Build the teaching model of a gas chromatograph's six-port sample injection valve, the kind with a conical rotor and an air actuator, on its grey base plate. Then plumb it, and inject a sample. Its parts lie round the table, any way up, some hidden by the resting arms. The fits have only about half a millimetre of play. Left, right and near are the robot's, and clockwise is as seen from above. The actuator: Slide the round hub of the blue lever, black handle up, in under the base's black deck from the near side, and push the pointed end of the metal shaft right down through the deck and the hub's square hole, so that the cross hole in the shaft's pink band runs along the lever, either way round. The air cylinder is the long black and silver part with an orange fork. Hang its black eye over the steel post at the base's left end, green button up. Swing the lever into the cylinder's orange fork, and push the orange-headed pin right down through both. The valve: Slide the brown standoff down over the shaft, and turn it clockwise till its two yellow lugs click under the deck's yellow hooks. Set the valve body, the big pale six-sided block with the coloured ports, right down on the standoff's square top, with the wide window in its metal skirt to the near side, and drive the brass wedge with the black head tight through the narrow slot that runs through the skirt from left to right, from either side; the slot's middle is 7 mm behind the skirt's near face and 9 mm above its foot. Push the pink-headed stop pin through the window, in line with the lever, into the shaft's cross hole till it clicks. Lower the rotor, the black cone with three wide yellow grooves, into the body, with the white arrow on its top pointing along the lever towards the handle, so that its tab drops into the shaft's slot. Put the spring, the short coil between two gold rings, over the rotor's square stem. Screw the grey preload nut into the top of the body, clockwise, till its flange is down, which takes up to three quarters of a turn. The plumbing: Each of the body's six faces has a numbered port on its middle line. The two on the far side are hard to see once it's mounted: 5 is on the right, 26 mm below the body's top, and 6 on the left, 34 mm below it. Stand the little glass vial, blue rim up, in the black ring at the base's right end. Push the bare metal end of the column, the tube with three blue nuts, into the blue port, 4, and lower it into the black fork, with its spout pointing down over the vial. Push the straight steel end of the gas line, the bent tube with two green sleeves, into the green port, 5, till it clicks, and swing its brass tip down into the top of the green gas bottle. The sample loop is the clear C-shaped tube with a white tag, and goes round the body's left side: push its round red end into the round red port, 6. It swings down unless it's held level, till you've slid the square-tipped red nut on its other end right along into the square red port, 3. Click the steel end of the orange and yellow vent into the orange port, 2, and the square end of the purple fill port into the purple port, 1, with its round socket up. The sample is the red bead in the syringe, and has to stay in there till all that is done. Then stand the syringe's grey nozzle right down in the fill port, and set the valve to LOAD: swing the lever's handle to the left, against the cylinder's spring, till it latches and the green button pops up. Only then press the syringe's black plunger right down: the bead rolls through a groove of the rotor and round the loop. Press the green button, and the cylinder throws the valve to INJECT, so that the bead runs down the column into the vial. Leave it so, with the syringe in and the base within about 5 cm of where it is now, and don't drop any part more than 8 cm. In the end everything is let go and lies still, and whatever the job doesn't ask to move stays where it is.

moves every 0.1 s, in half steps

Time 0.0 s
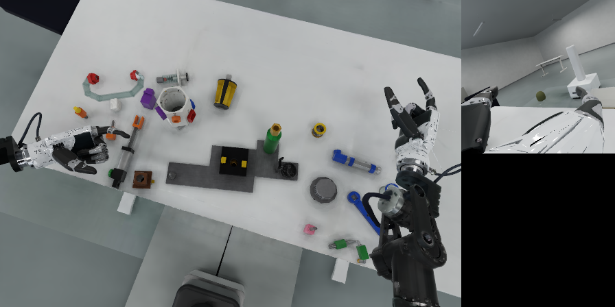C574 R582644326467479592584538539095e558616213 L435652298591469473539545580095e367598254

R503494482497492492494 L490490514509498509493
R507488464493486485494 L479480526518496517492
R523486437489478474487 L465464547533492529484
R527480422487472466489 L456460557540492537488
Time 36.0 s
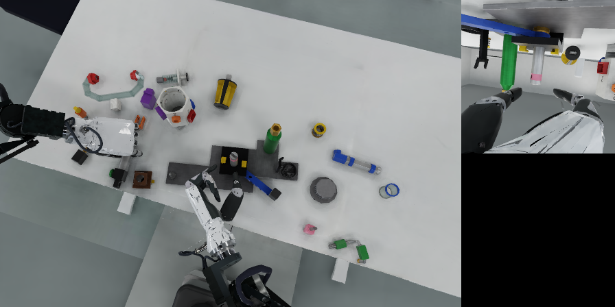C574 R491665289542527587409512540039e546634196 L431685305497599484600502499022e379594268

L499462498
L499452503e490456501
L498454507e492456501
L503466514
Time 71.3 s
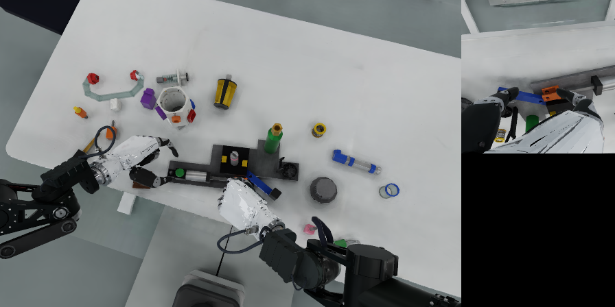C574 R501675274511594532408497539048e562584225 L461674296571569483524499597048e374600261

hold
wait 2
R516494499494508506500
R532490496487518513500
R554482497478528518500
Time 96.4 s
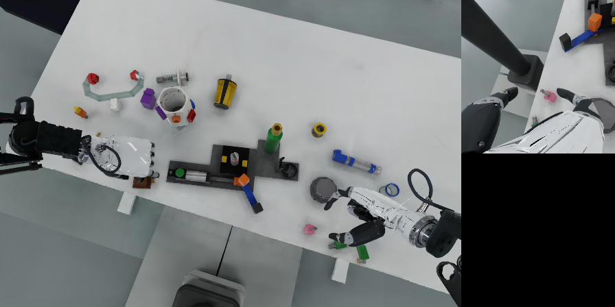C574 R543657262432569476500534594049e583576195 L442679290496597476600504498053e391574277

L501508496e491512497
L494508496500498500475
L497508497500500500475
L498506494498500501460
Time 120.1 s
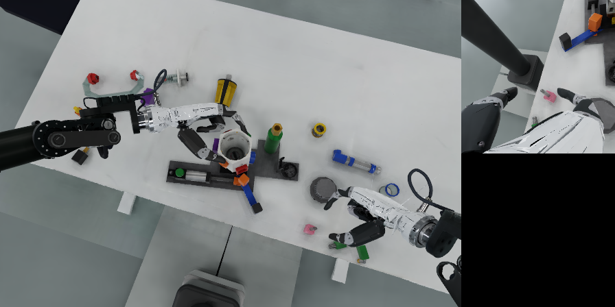C574 R543657262432569476500534594051e583576195 L496648300577519439563500578064e397598277

L500502500500500500508
hold
hold
hold
L498502501500500500528
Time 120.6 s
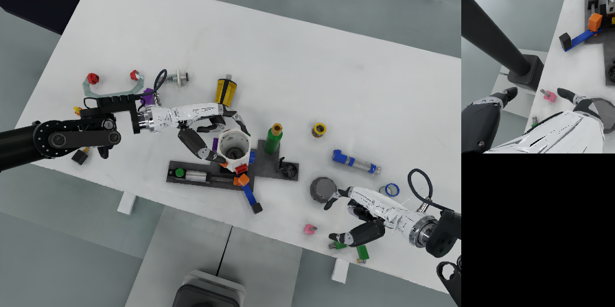C574 R543657262432569476500534594051e583576195 L496648300577519439563500578071e397598277

L500500500500500500528
L500500500500500500515
hold
L488488508
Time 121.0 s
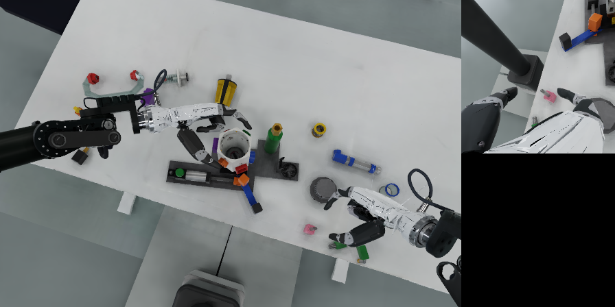C574 R543657262432569476500534594051e583576195 L496648300576519438563500578089e396598277

L477478518
L468468530
L465468533
L478480524
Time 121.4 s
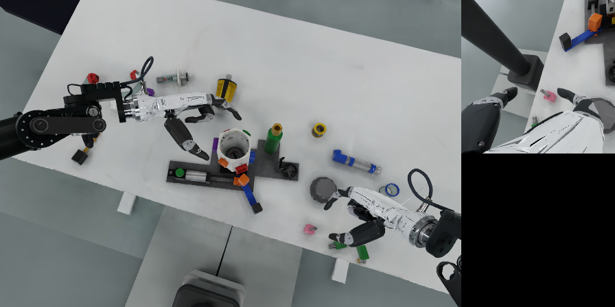C574 R543657262432569476500534594051e583576195 L491643304576519438563500578089e394595276

L492492513
L499496503
L499496503
L499498503
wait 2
L475498502499492504500
L451498504500484506500
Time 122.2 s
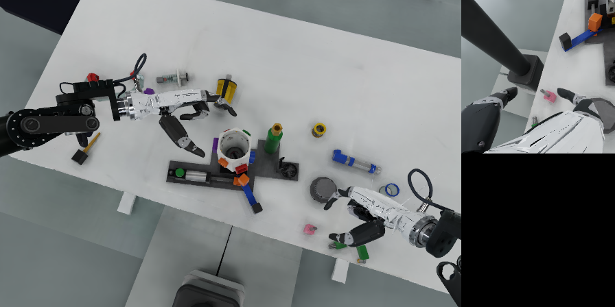C574 R543657262432569476500534594051e583576195 L489642304577520440561500579089e392593276

L414500507499474509500
L391504507497468511500
L367508506499460515500
L357510507499456515500
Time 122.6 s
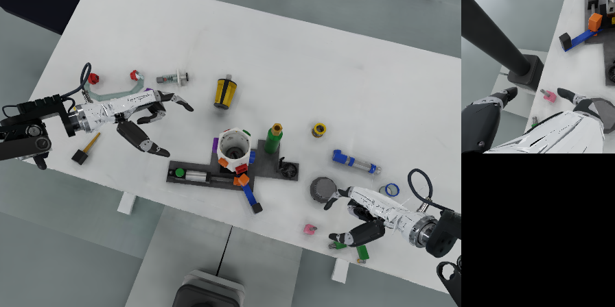C574 R543657262432569476500534594051e583576195 L466642306588526461539504592089e374584265

L354518504497452518467
L355528500496450518467
L357538495496448518466
L358546492496446520481
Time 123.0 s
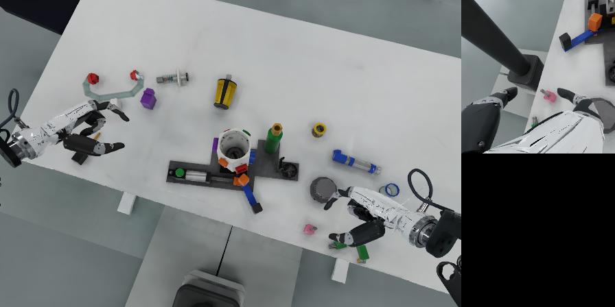C574 R543657262432569476500534594051e583576195 L438647307593537495503508600043e364575252

L367556487496444520494
L372562483496444520500
L387574476494446519500
L393582476488452515500
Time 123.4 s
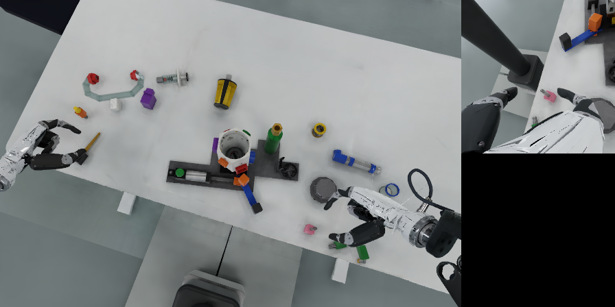C574 R543657262432569476500534594051e583576195 L412659305582549530462508592039e361574248

L451556478491478505500
L484524484501488508500e465560419
L469546477500474513500e458620354
L419592453492452521500e470664308
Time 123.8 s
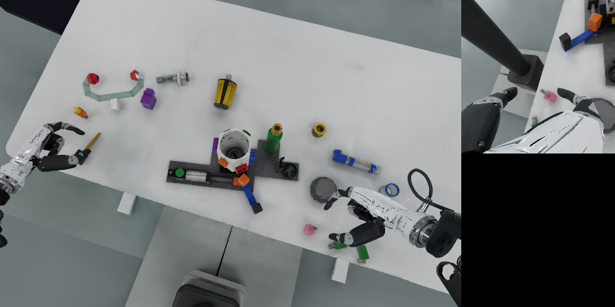C574 R543657262432569476500534594051e583576195 L415662307582547532460506592039e359581245

L379608452492436526500e488672293
L340612456493424530500e509664293
L329604456490424528500e524630319
L365596442485438520500e534588368
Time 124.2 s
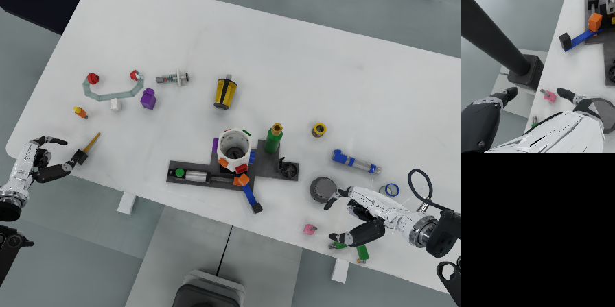C574 R543657262432569476500534594051e583576195 L401673306563556553437498577039e359606220

L456560451488474502500
L503514489
hold
hold
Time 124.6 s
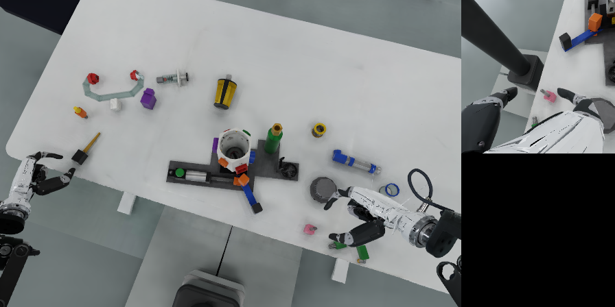C574 R543657262432569476500534594051e583576195 L396681300557559557428501570039e362611214

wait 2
L509512508
L520522516
L526520521
L524516522e532546489
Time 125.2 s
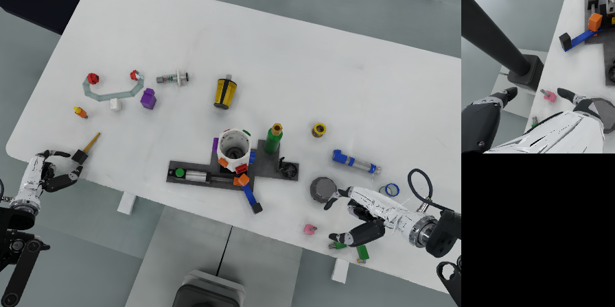C574 R543657262432569476500534594051e583576195 L399684303556560557429500570039e365615215

L513510515e526534483
L508510499
L504504501497498499486
L505504503499500498486
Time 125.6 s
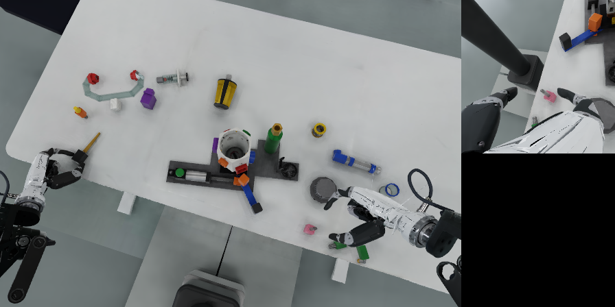C574 R543657262432569476500534594051e583576195 L400686304556560557428502569029e368619213

L507502502500502500472e513514487
L503502501500500500478e511512488
L503504497499498498483
L501502497499500498483
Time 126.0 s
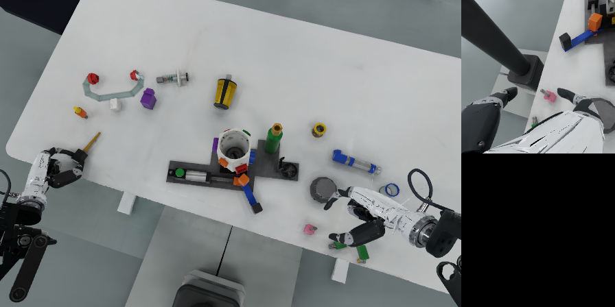C574 R543657262432569476500534594051e583576195 L400686304557559557428501569022e369620212

L501502497500500500483
L499482498
L502462499
L501452502
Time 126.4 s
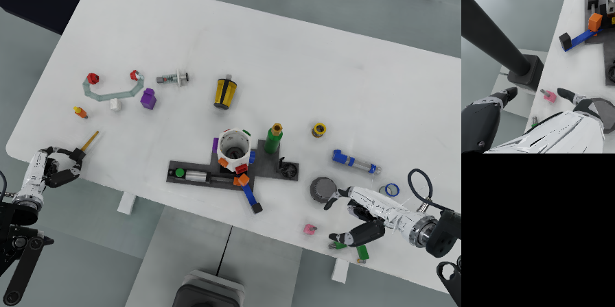C574 R543657262432569476500534594051e583576195 L401681304556560557428502569022e368619212

L500458500e504500473
L498476501e512508473
L504500492
hold
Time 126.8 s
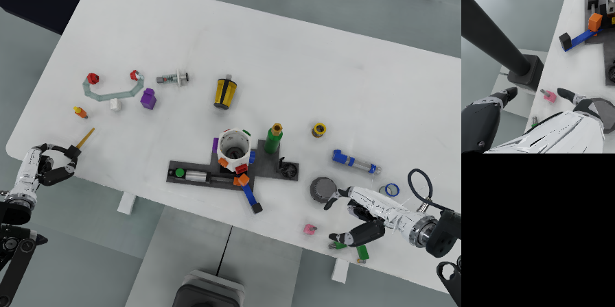C574 R543657262432569476500534594051e583576195 L400677304556560557428501569022e368619209

hold
hold
R478498503506496500500 L513492494491506491490
R455494504513492500500 L525486485482510483490
R424492506522488501500 L539478477475516475490
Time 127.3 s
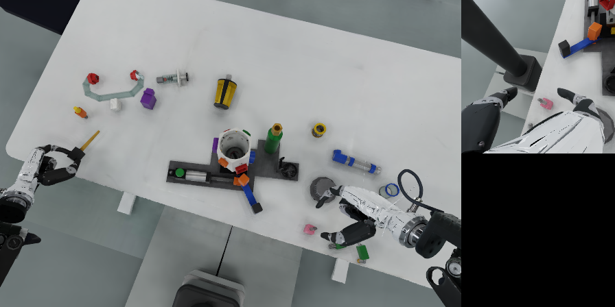C574 R537656263433571478497527596051e583577196 L404676302565558549432516572022e366616210

R404492509528484501500 L549474469468520468490
R382498506534480501485 L571474460463524464490
R370504507538478500485 L587478452458526461490e471458552
R362510504536478501494 L601480454462524462490e477468563
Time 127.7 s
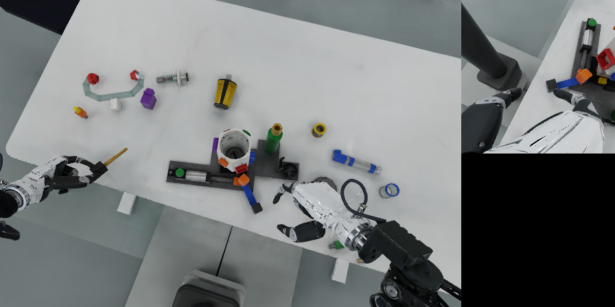C574 R514656266436576490484500599040e581582201 L421671291587545521454555570022e361610216

R360512504535478503500 L600482458466524467490
R374518502530478503500 L606486458468522466490
R386524500528480501500 L613488460470520468490e512512568
R408524501523486501500 L611492465473518471490e518516568
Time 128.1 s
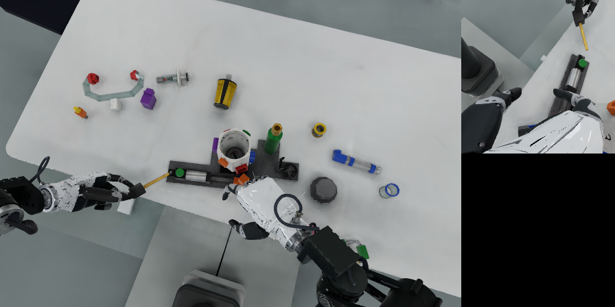C574 R491659268437578500471477593040e574592211 L444670279597525497481580557022e363611227

R420522499518488503500 L605490474479516473490
R441518499513490502500 L599492475481514475490
R453514499511492501500 L595496475484512476490
R477508499504496501500e489526499 L580498480487508481490
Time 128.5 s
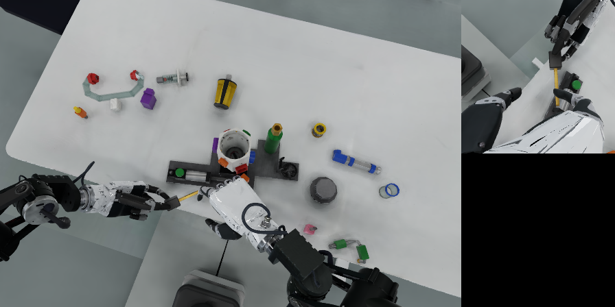C574 R481662269436577503466468588040e568599216 L461670274599509486498589546022e368618235

R491504497e499520490 L569498479487506485490e528516539
L551498483490506489490e520502540
L535496499497504492490
L519498500
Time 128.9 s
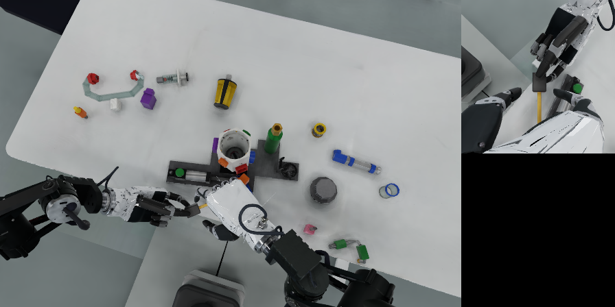C574 R479662268436577502465468588040e568601215 L472670270598500482507592539022e373620241

L510498499e504498511
Le499494511
L497500505
L497502503
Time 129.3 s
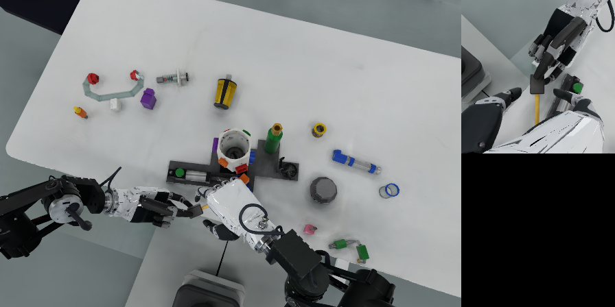C574 R479662268436577503465468588040e568601215 L473670269598499482508592539022e373620242

hold
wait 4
R492512501497500499500
R485522501495500497500
R482516497
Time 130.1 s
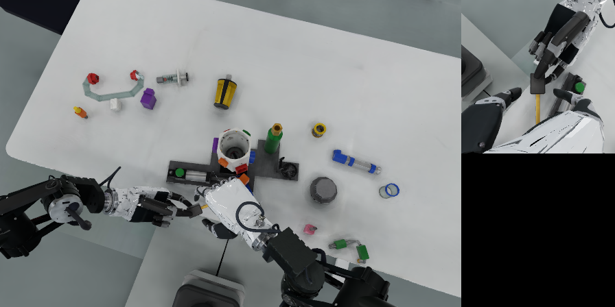C574 R478665269437578502466470589040e566603216 L473670269598499482508592539022e373620243

R484514495
R484516497496500499500
R486514496
R486510496
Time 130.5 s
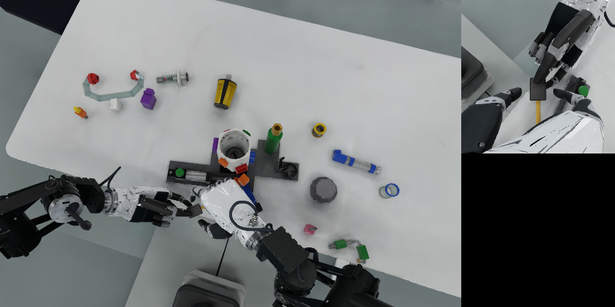C574 R476667269437578500466472590040e564604217 L473670269598499482508592539022e373620243

R488512496
R486512496
R491510497
R492504496
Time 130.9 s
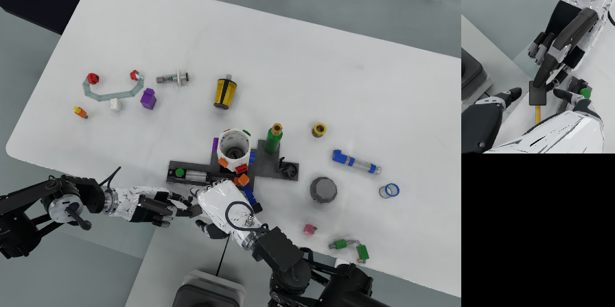C574 R475669269437578500466472590040e563606217 L473670269598499482508592539022e373620243

R497502497
R495502497501498502485e500510494
R492506496501498502485
R494504496500500500472
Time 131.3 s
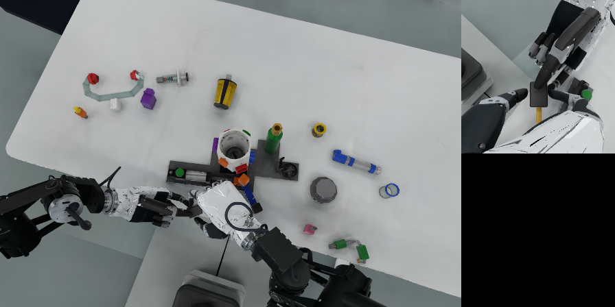C574 R474670269437578500466472590025e562607217 L473670269598499482508592539022e373620243

R495500497500500500478
R497500499500498500485
R497500499500498500485
R497500499500498500485
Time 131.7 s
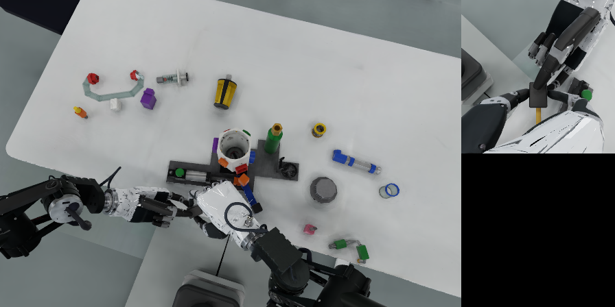C574 R474670269437578500465472590020e562607217 L473670269598499482508592539022e373620243

hold
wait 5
L500498500500500500514
L500498500500500500509
L500500500499500498507
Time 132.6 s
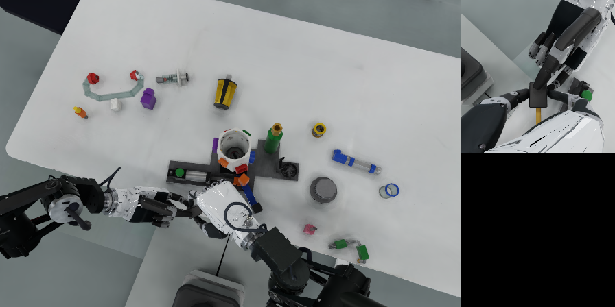C574 R474670269437578500465472589020e562607217 L473670269598499481508592539022e373620243

hold
hold
hold
L497498503500500500525
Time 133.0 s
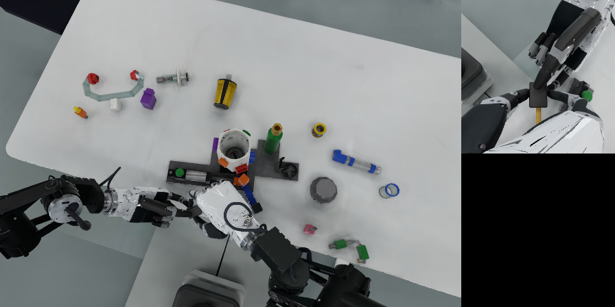C574 R474670269437578500465472589020e562607217 L473670269598498481509592539022e373620242

L492500503500500500525
L493502498500502500513
L497502497e496486512
L484500503e487472519
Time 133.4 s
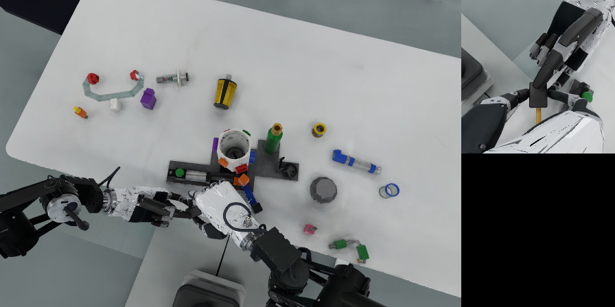C574 R474670268437578500465472589020e562607217 L473670269598497482510592538043e373619243

L470500512
L466502511
L472502505
L478502503e488466521
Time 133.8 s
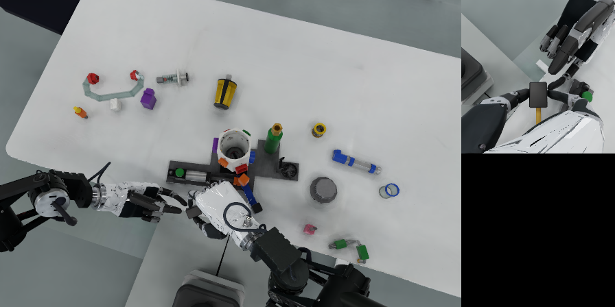C574 R474670268437578500465472589020e562607217 L468669272598498481510592539043e370614245

L482502502e489464525
L483498512
L487500504
L487502500
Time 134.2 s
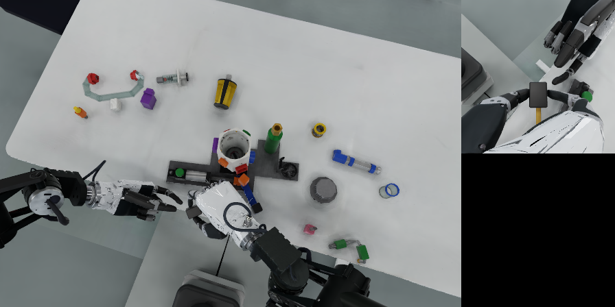C574 R474670268437578500465472589020e562607217 L465669273598498481509592539043e368609248

L487502500e496478512
L488502502e496476514
L492498507
L496500499
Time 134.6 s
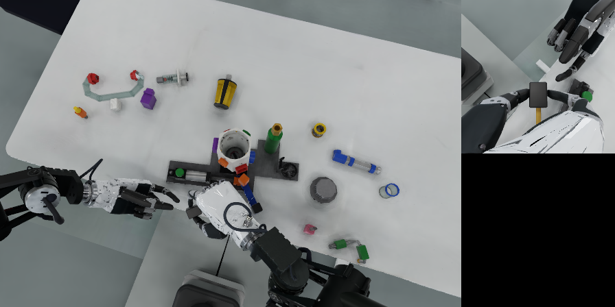C574 R474670268437578500465472589020e562607217 L463669274598498482509592539043e368607249

L496502495
L498502494
L498502494
L498502494
hold
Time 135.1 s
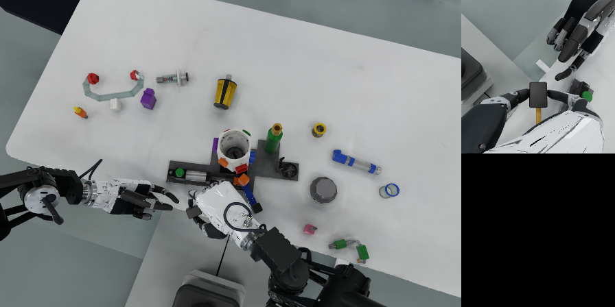C574 R474670269437578500465472589020e562608217 L463669273598498481509592539043e367606249

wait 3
R498498507489516506490 L479482507
R494496515480530511490 L457464516
R487510517473538515490 L424454532
R485526520468546519490 L403450537
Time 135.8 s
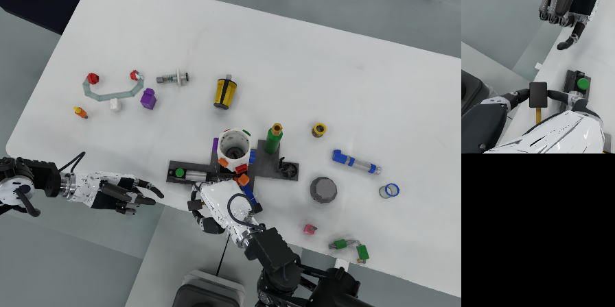C574 R474671273432573505490484598020e560611216 L453661276598496480511592538043e364598248

R486540515470540516490 L399466540502498506500e477418495
R485544511475532515490 L407480537502498506500e487436498
R488542508486522509490 L428486537
R490542501491512505490 L444496527
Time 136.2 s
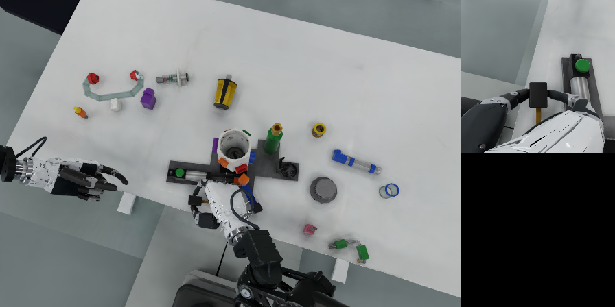C574 R473680276428569509511498599020e554619214 L437657283598498481510592539043e361587247

R493536498495504504490e481530481 L471500514
R493528498e485528480 L489502506
R494524496
R494518496
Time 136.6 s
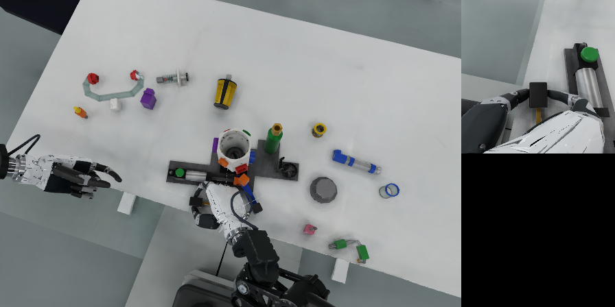C574 R473685276427568509512500599020e551623212 L435657284598498481509592539043e361586247

R495508497
R497504497 Le502492506
R499504496 Le502492506
R499504496 L503492508
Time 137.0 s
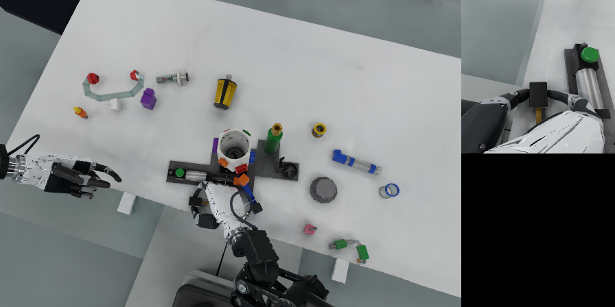C574 R472686276427568510512499599020e550623212 L435657284598499481509592539043e361585248

R499504496
R499504496 L499504496
R499504496
R499504496
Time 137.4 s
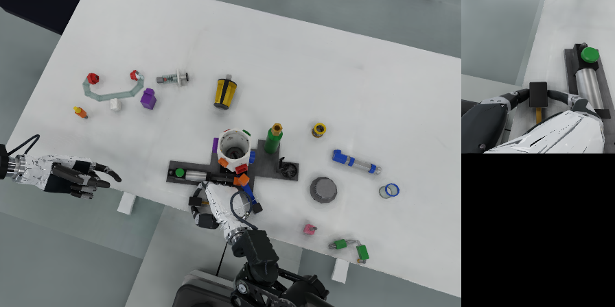C574 R472686276427568510512499599020e550623212 L434657284598499481509592539043e361585248

R499504496
R499504496498500501514
R499504496498500501511
R499504496499500498507
